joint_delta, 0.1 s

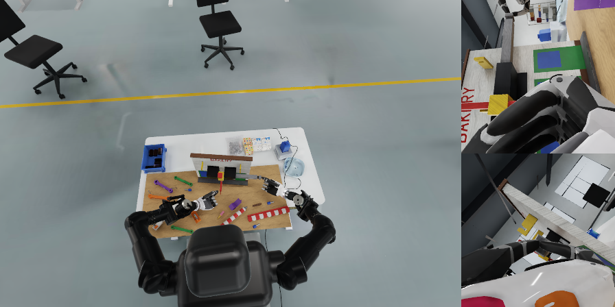R joints 48 -42 -4 56 46 33 -14, 470 -209 195, 45 81 38, 58 6 -81, 0, tips -23 132 185, -25 157 191, -32 130 140, -50 131 137, -69 135 136. L joints -55 22 6 -78 -61 14 5, 414 43 122, 65 -76 4, 11 3 -99, 14, tips 24 129 188, 25 165 193, 33 132 138, 50 134 137, 68 137 134. Camera 8 -25 1314, 49 -1 -87, -2 -100 0

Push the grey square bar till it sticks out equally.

R510509499530490471522500i500500500 L500500500500500500500506t500500500i500500500
